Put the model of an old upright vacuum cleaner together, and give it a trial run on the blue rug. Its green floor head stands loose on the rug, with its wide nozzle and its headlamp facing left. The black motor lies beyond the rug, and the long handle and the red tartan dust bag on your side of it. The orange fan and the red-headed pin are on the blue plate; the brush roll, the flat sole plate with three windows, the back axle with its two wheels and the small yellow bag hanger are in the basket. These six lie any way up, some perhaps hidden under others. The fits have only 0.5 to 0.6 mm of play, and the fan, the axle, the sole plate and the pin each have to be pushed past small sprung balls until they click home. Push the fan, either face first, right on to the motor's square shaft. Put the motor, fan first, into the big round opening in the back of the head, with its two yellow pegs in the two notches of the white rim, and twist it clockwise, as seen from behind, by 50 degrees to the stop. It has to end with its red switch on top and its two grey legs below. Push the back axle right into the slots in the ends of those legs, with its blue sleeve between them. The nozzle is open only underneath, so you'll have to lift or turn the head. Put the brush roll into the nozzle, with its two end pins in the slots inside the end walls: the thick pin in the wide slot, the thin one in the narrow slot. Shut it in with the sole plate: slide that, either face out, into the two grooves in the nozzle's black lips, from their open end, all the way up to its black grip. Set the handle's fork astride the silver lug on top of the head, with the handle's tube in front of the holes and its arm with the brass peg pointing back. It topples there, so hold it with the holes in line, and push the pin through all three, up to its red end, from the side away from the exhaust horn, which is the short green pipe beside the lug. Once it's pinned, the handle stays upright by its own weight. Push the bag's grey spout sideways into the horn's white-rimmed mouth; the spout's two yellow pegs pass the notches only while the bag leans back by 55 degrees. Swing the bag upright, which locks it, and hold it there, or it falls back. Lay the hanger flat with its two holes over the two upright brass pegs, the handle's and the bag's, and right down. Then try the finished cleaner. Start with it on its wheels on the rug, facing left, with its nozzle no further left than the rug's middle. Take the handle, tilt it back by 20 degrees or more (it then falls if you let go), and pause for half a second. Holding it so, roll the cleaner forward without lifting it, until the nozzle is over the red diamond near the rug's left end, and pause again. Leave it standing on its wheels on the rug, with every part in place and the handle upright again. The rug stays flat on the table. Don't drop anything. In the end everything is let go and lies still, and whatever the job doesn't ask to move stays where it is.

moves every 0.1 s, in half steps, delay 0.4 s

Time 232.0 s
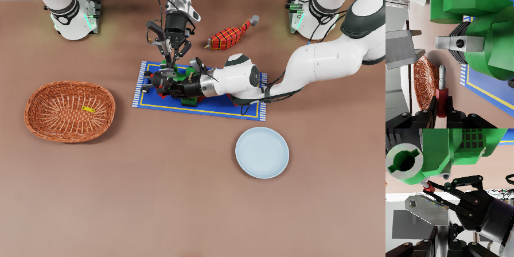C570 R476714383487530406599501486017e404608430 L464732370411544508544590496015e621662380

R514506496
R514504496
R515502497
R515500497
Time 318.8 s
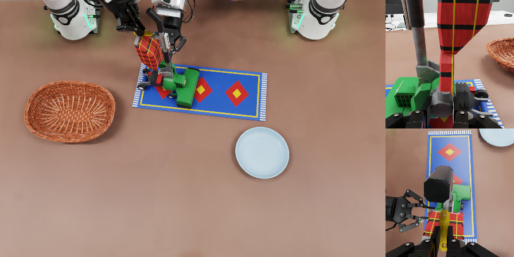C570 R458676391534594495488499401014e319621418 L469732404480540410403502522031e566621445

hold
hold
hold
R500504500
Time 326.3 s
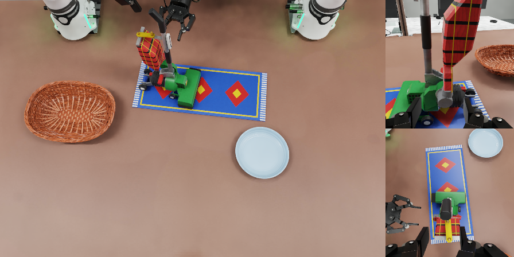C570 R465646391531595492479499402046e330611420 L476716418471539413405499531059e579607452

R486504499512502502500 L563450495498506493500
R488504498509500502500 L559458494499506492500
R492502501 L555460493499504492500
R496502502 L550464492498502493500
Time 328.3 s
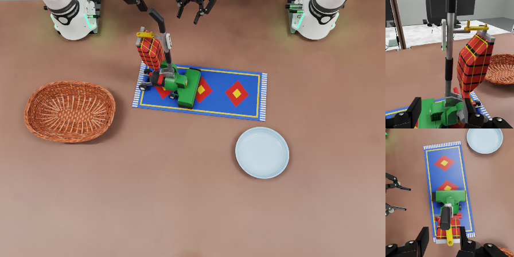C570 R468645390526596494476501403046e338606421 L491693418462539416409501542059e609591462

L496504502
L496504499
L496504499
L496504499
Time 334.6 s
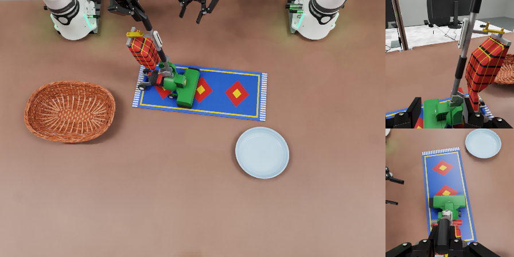C570 R459659391541591490475500403019e317618423 L493693418462539416409502542059e611591463

R461516522494494479490
R467516522495494481490
R472514521495494483490
R476514519496494486490
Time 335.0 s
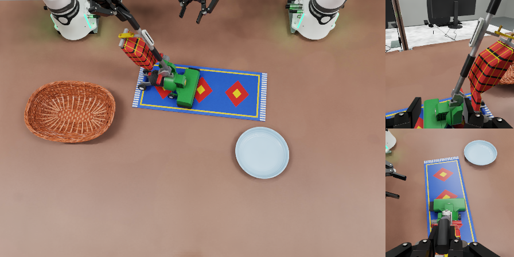C570 R449660393553584487474501403019e301632429 L493693418462539416409502542059e611591463

R480514518496494486490
R483514517496494486490
R485514516496492486490e470536550
R483514515496492486490e471532554
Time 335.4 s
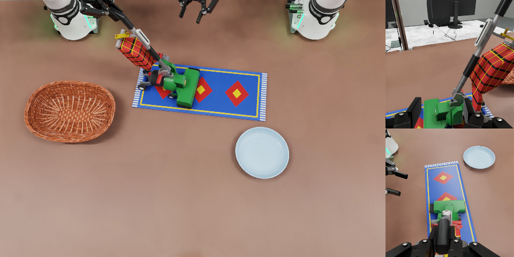C570 R444662394559580485474501403019e294641434 L493693418462539416409502542059e611591463

R484512513497494487490
R489510514498494490490
R494508513499492492490
R497506513499492494490
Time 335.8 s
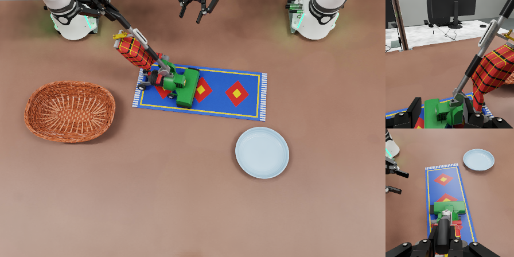C570 R441663395562577484474501403019e291646438 L493693418462539416409502542059e611591463

R500506513501492496490
R501506511501492496490
R501504511501492496490
R503504513501494496490
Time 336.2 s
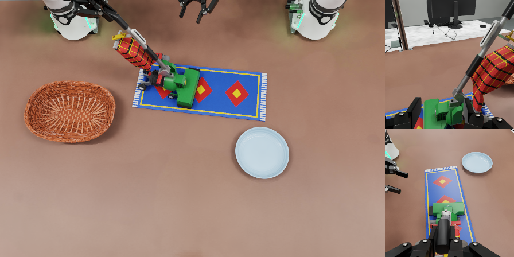C570 R439663395564575483473500404019e289648442 L493693418462539416409502542059e611591463

R503504513
R504502514
R506502512
R507500511
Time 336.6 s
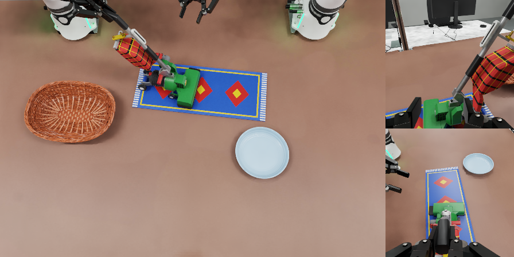C570 R439664395565574483475500403019e288649443 L493693418462539416409502542059e611591463

R505500507
R505500504
R505500504
R505500504
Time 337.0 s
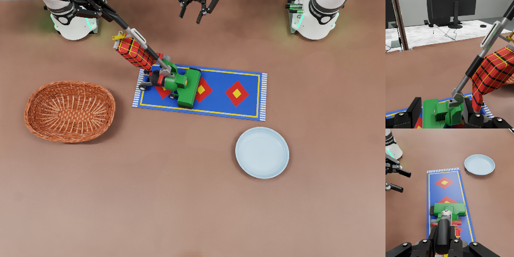C570 R439664396566573484476500403019e288650445 L493693418462539416409502542059e611591463

R503500503
R503500503
hold
hold
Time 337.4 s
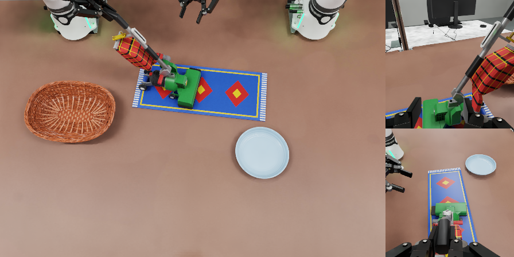C570 R439664397566573485477501403019e288650445 L493693418462539416409502542059e611591463

hold
hold
hold
hold
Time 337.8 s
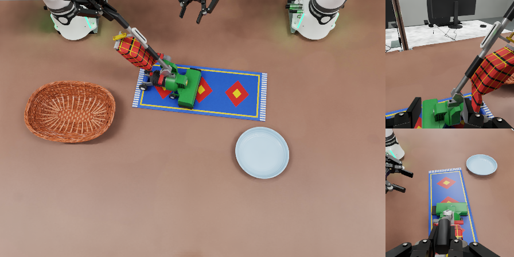C570 R439664397566573485477501403019e288650444 L493693418462539416409502542059e611591463

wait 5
R507498495
R513498493
R534500487500498500490
R555500480
R575500471499496502490e549418440
R590502465497496503490e565400429
R600502463496496505490
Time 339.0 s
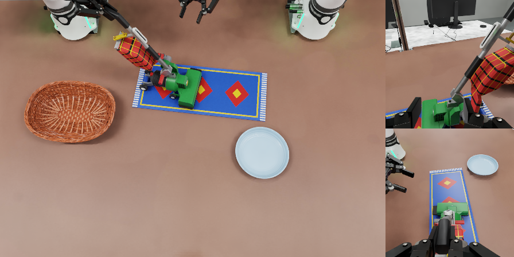C570 R440664397567573486478501402019e288649443 L493692418462539416409502542059e611591463

R604502464495496506490
R606502465495498506490
R603502468495498506490
R601504468495498503490
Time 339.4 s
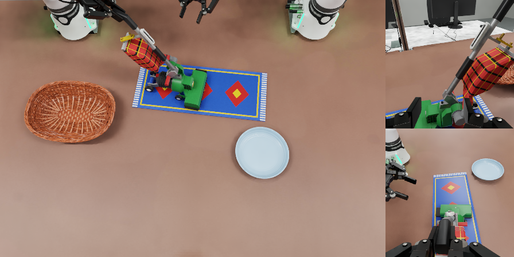C570 R448664395568572490481504402019e292645436 L493692418462539416409502542059e611591463

R599504470495498503490
R592504472495498503490
R583504477495498503490
R570504480493498505490
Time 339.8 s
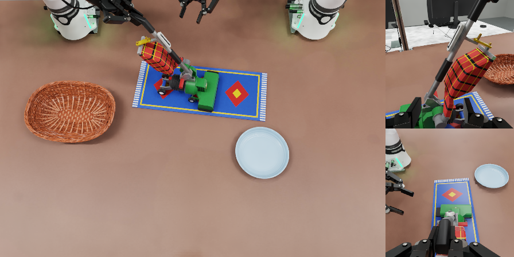C570 R461664392568573492485504401020e303634425 L493692418462539416409502542059e611591463

R550504486495500503490
R540504489495500503490
R533504488493502502490
R532504490493502502490
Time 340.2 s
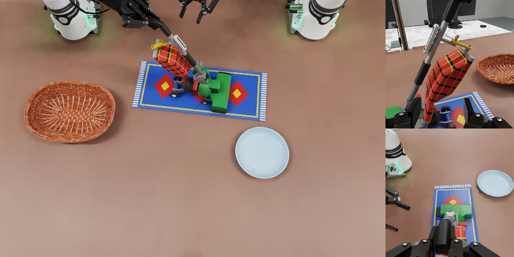C570 R473664388568573494488504401020e313628417 L493692418462539416409502542059e611591463

R530504491493502502490
R530504491493502502490
R530504491493500502490
R530504491495500503490
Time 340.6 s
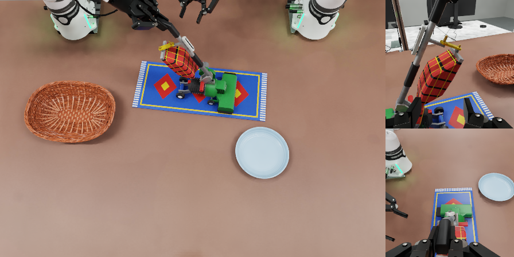C570 R479664387568573495489504401020e319626414 L493692418462539416409502542059e611591463

R528504492495500503490
R521504494492502504490
R515504494492502504490
R509504495492502504490
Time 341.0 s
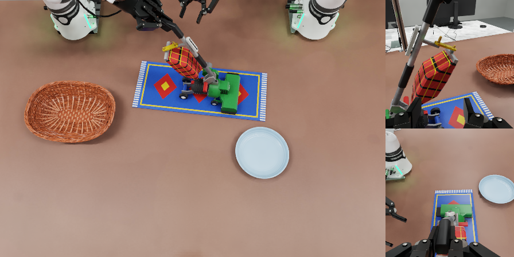C570 R481664387568573496489504401020e321624412 L493692418462539416409502542059e611591463

R507504495493502502490
R507504495493502502490
R507504495493502502490
R507504495493502502490
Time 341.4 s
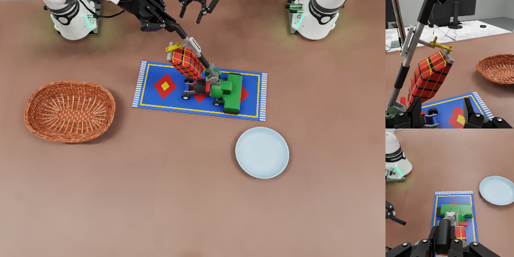C570 R484664386568573496490504401020e323624411 L493692418462539416409502542059e611591463

R505504494495502503490
R501504493
R498502493
R496500492
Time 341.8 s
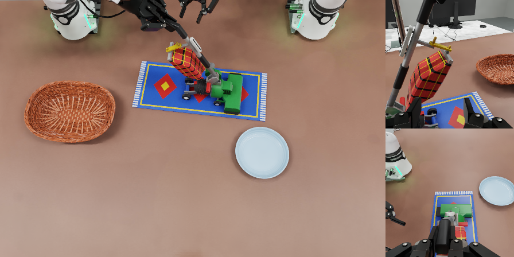C570 R484664386568573496490503401020e324623411 L493692418462539416409502542059e611591463

R495500493
R495500493
R495500493
R495500493
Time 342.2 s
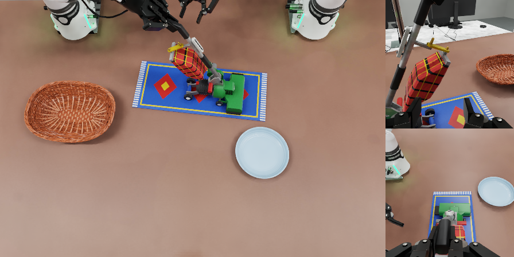C570 R485664387568573494490501401019e325621412 L493692418462539416409502542059e611591463

R495500493
R495500493
R497500495
R497498495
R497498497
hold
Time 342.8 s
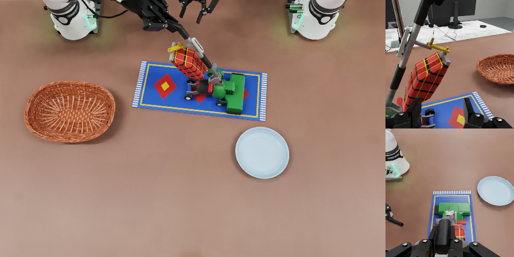C570 R485664386567574494489502401019e325621412 L493692418462539416409502542059e611591463

hold
hold
hold
hold
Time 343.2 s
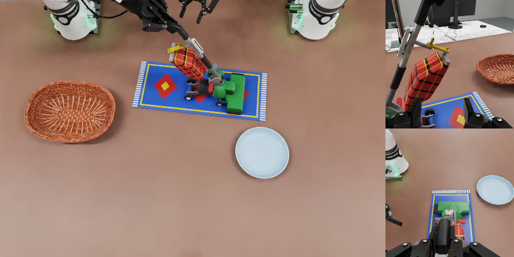C570 R485665386567574493489501401019e326621412 L493692418462539416409502542059e611591463

R506494499500500500490
R511492499500500503490
R529486496501500511490
R546480494502500517490
R568474493504500524490
R584470491506500528490
R596472490506502531490
R603474491506500531490
R602478492505500532490
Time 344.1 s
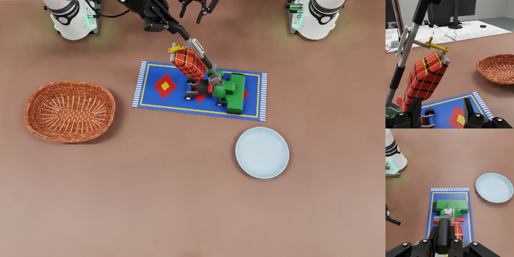C570 R486664385563577493489501401019e329620411 L493692418462539416409502542059e611591463

R594482492504498529490
R569486494504496521490
R556490494503496518490
R545492493505494517490
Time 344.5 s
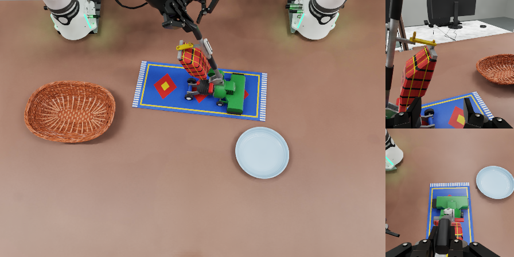C570 R498660383551586495487502401019e347614408 L493692418462539416409502542059e611591463

R539494490506494515490
R532494492506494512490
R528494494505494509490
R524496496504494508490
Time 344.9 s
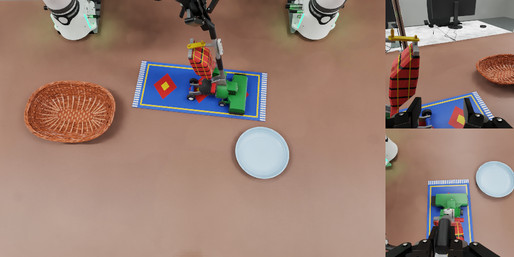C570 R508659382541591495486501401019e365610409 L493692418462539416409502542059e611591463

R523496498504494508490
R521496499504492508490
R521498499504492508490
R520498501504492508490
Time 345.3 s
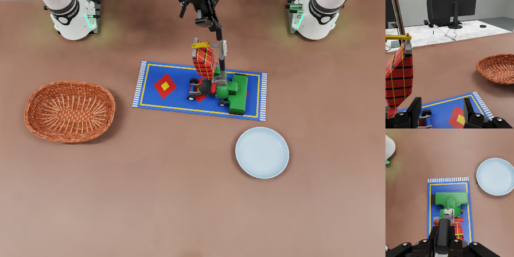C570 R513658381535594496485501401019e374611409 L493692418462539416409502542059e611591463

R514498501503492505490
R509498502503492503490
R503498503504492501490
R500498503503492500490
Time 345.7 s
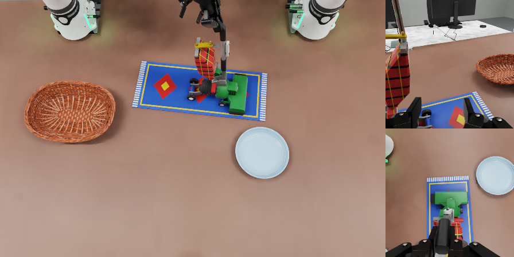C570 R516658381531595496485501401019e380612410 L493692418462539416409502542059e611591463

R502498504503492500490
R502498504503492500490
R502498504503494500490
R502498507
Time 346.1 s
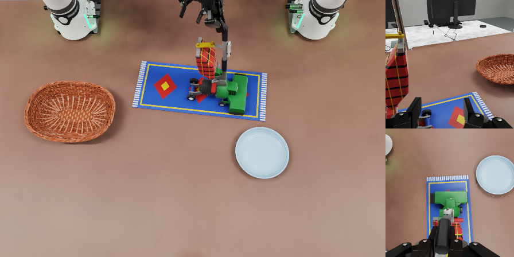C570 R517658380530595496485501401019e383612410 L493692418462539416409502542059e611591463

R504500508
R504500508
R505500507
R503500505
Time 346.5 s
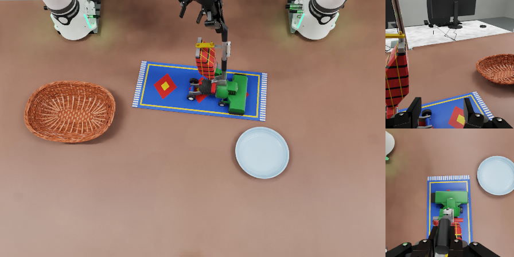C570 R517658380530595498487502401019e383612410 L493692418462539416409502542059e611591463

R503500505
R503500505
R509500502502500501490
R514500501502500504490
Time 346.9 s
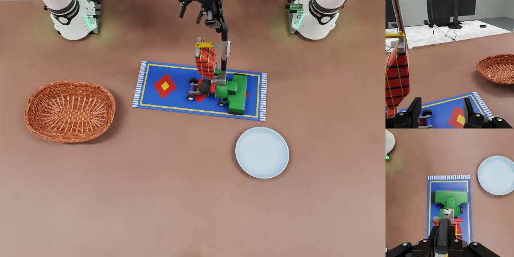C570 R517658380529596498488502401019e384612411 L493692418462539416409502542059e611591463

R516500500
R520500498502500507490
R519500495502500507490
R517500495502500507490
R511500493
R506500492
R504500493
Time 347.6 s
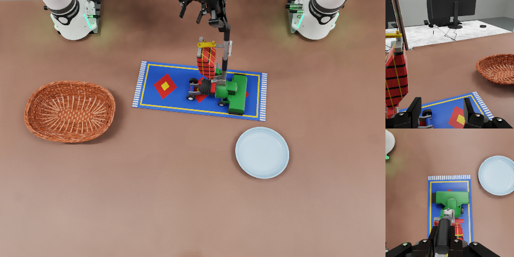C570 R519658381528596498488501401019e387612412 L493692418462539416409502542059e611591463

R501500493
R501500493
R501500493
R501500496
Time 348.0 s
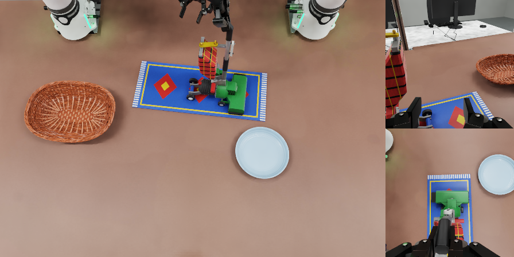C570 R521658381526597498487501401019e391613413 L493692418462539416409502542059e611591463

hold
hold
hold
hold
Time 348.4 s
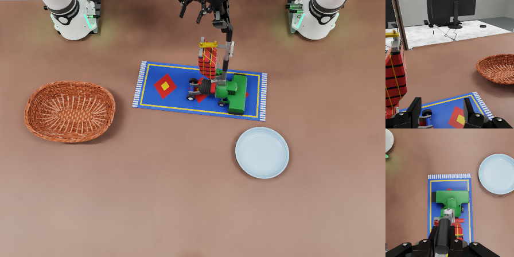C570 R521658380525597499487502401019e391614412 L493692418462539416409502542059e611591463

hold
hold
hold
R501500498500502500531
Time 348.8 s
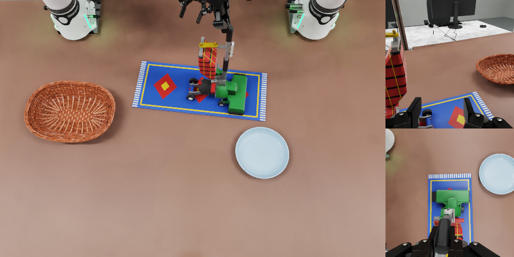C570 R521658380525597499488503401019e392614412 L493692418462539416409502542059e611591463

R501500498500502500531
R501500498500502500531
R498508499499502502520
R494520498499502504507
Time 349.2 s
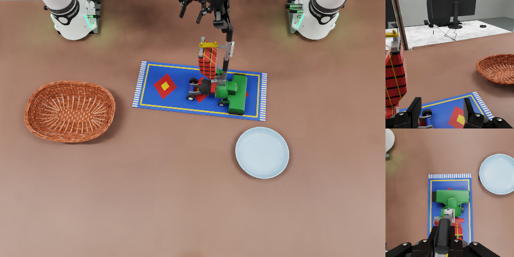C570 R521658380525597499488502401019e392615411 L493692418462539416409502542059e611591463

R494522498
R494522498
R496518499
R497510500
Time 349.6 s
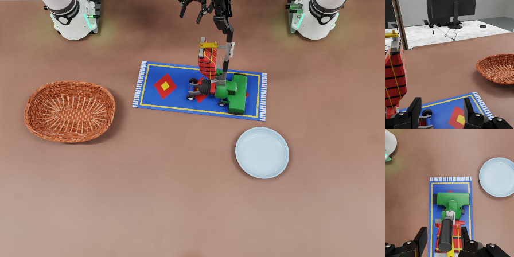C570 R522655380527596499488503401050e392614412 L493692418462539416409502542059e611591463

hold
hold
hold
hold
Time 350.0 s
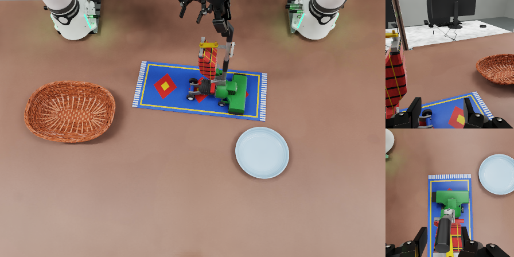C570 R521658380525597499488502401050e392615411 L493692418462539416409502542059e611591463

hold
R489484501
R476472504
R457452506
R437434508
R417422513
R408416518
R427442520
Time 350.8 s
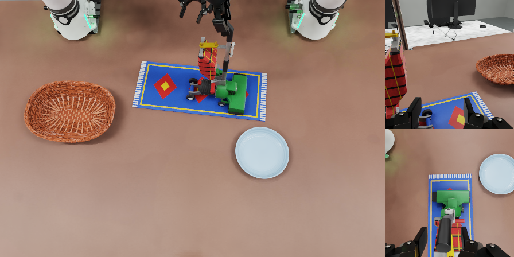C570 R521657380525597499488502401050e391614412 L493692418462539416409502542059e611591463

R450470516
R472494516
R485504516503494503500
R486504514504494501500
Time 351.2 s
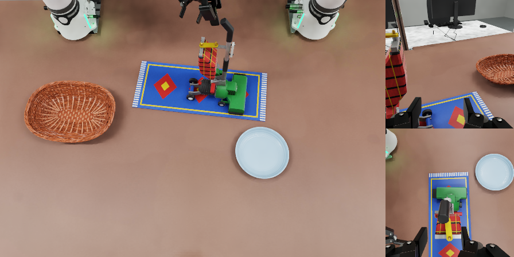C570 R512645380527596498486502401050e385611413 L493692418462539416409502542059e611591463

R488500511504496501500
R488496506e492486516
R490494502
R496494499
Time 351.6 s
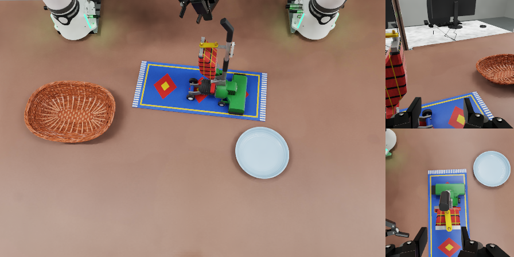C570 R509643381525597497486501401050e382608414 L493692418462539416409502542059e611591463

hold
R504502498
R504504498
R504502498
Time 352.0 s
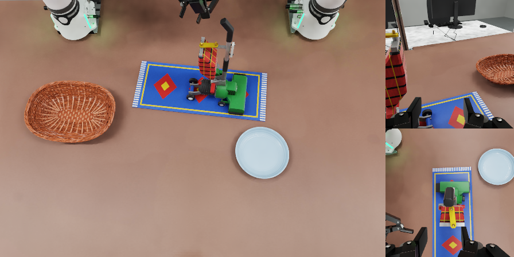C570 R507643383525597500488503401050e380607415 L493692418462539416409502542059e611591463

hold
hold
hold
hold
